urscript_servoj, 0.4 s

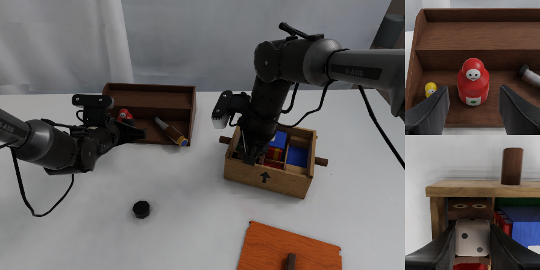R joints 7 127 -99 3 61 -50, 420 -103 66, 8 9 -99, 95 -32 5, 29. L joints -8 125 -59 -17 -35 9, 521 195 60, 89 -7 -44, -8 -100 0, 49. Camera 16 -10 485, 74 1 -67, 1 -100 -1
servoj([0.1235, 2.2153, -1.7279, 0.0574, 1.0655, -0.8741]) # right
rq_move(181) # right
servoj([-0.1362, 2.1866, -1.0352, -0.2907, -0.6054, 0.1567]) # left
rq_move(131) # left

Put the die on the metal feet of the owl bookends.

servoj([0.1196, 2.2416, -1.6990, 0.0598, 1.0111, -0.8820]) # right
rq_move(255) # right
rq_move(128) # left
